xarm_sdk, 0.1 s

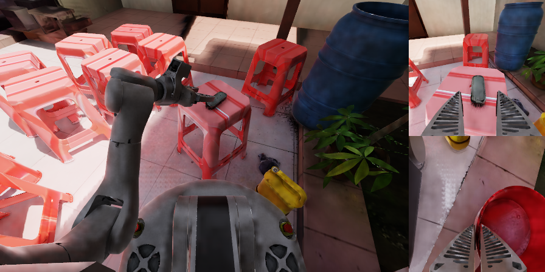R -60 -433 116, 22 -21 -95, 2 -97 22, 9. L 591 27 479, 65 -55 -53, -64 -76 0, 75. Base. Head 0 50. Camera 40 26 881, 64 0 -77, 0 -100 0
right.set_servo_cartesian([-60.0, -433.0, 116.4, 166.7, -11.9, 4.2])
right.set_gripper_position(65)
left.set_servo_cartesian([590.7, 27.2, 478.8, 180.0, -58.2, -40.1])
left.set_gripper_position(531)
base.move(0.0, 0.0, 0.0)
head.move(0.0, 50.4)

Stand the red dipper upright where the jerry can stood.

right.set_servo_cartesian([-15.2, -454.6, 116.2, 166.8, -11.8, 8.8])
right.set_gripper_position(0)
left.set_servo_cartesian([590.7, 27.2, 478.8, 180.1, -58.2, -40.1])
left.set_gripper_position(535)
